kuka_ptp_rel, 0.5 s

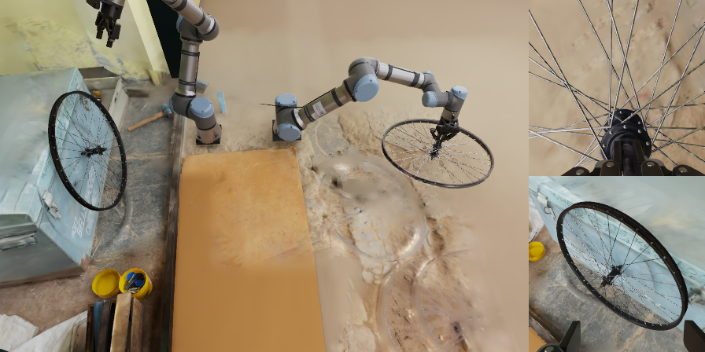R joints -122 -60 -68 -105 80 12, 133 -520 713, 42 -46 -78, -73 -68 1, 88. L joints 2 -146 -55 -73 80 103, 148 1031 23, 18 -7 -98, -18 -98 3, 13. Camera 1477 205 1517, -61 -6 -79, 0 100 -7

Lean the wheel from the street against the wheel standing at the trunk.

R: GRIP(87.6)
L: PTP_REL {A1 -0.28, A2 1.00, A3 -0.84, A4 -0.14, A5 0.00, A6 -0.06}
L: GRIP(0.0)
